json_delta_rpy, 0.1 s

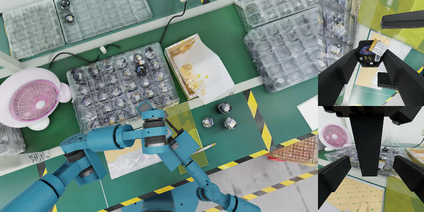R 379 1 115, 76 64 -13, 64 -76 0, 72. L 395 20 110, 0 0 -100, -77 -64 0, 44. Camera 338 5 873, 17 0 -99, 2 -100 0

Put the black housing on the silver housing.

{"right": {"position": {"x": 0.8, "y": 0.8, "z": 0.0}, "grip": 0.89}, "left": {"grip": 0.47}}
